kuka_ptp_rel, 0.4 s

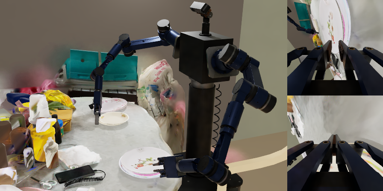R joints 159 -57 61 -44 32 27, 579 -114 25, 22 61 -76, -26 -72 -64, 0. L joints 55 31 -32 -12 -92 54, 469 559 86, 18 -85 -50, 5 51 -86, 17. Camera 935 1678 851, -32 -88 -34, -94 34 0

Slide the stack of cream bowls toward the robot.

R: PTP_REL {A1 0.24, A2 0.16, A3 1.03, A4 -1.16, A5 -0.40, A6 1.51}
L: GRIP(18.1)
